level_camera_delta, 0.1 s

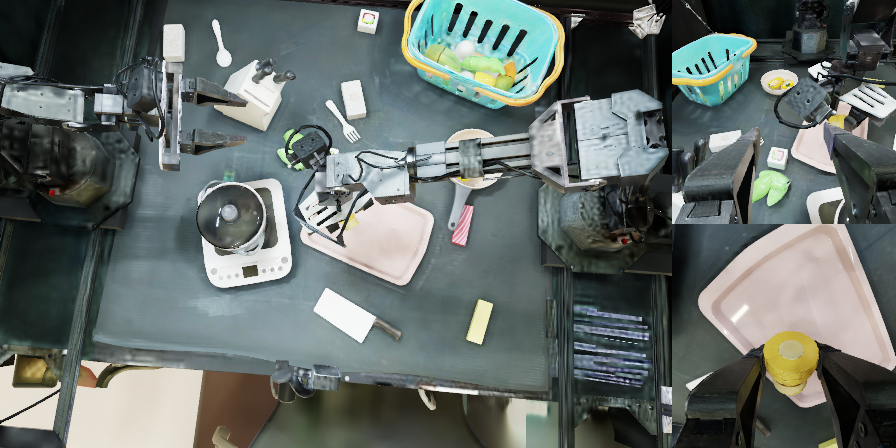R 23 880 202, 4 100 -1, 83 -3 55, 33. L -136 719 308, 98 22 2, 2 1 -100, 51. Camera 953, 1 98 21, 100 -1 0

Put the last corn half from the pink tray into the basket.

R496462501501496505467 L508496508501497499499
